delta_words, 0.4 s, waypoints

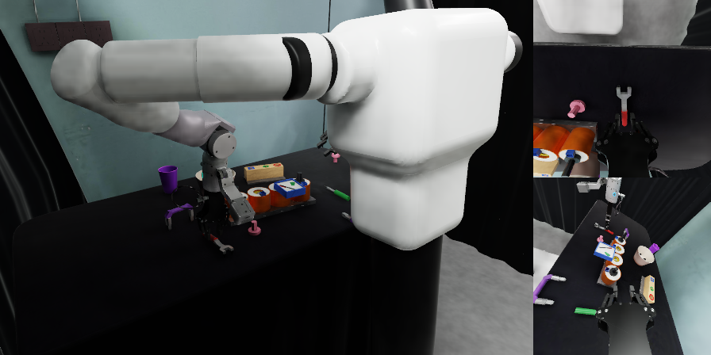R 178 364 1109, -80 54 -28, -56 -47 69, 29. L -142 489 810, -10 99 13, -80 0 -60, 28. Camera 525, 0 39 92, 100 1 0

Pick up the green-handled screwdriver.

R right 9 down 15 near 2 tipaway 13 ccw 8 tipright 7 open 1 L up 11 away 1 tipaway 0 open 1
